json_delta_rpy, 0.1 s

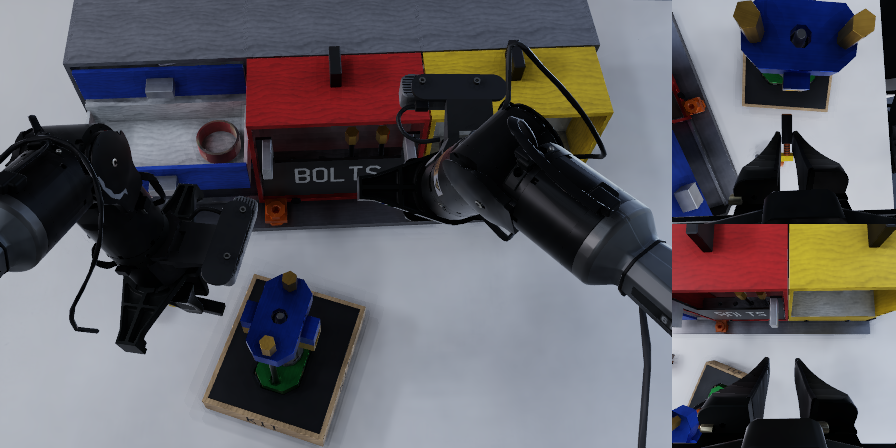R 351 -75 164, 42 7 -90, 6 -100 -5, 27. L 264 159 107, -6 -23 -97, -98 21 1, 11. Camera -9 17 755, 48 0 -88, 1 -100 0

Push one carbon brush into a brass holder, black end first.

{"left": {"position": {"x": -0.2, "y": -2.2, "z": -0.1}, "grip": 0.06}}
